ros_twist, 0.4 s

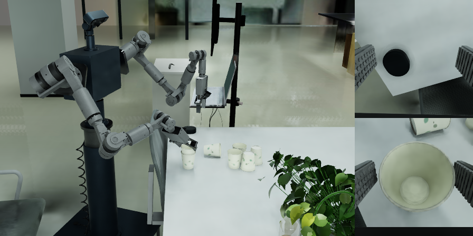R 430 50 108, 18 69 -70, 97 -23 2, 78. L 379 429 170, -1 0 -100, -3 -100 0, 81. Camera 980 -1613 899, -32 88 -34, 94 34 0

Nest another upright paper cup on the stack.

right_twist: {linear: {x: -0.001, y: 0.002, z: 0.107}, angular: {x: 0.01, y: -0.01, z: 0.00}}
right_gripper: {position: 0.081}
left_twist: {linear: {x: 0.000, y: 0.000, z: 0.000}, angular: {x: 0.00, y: 0.00, z: 0.00}}
left_gripper: {position: 0.081}
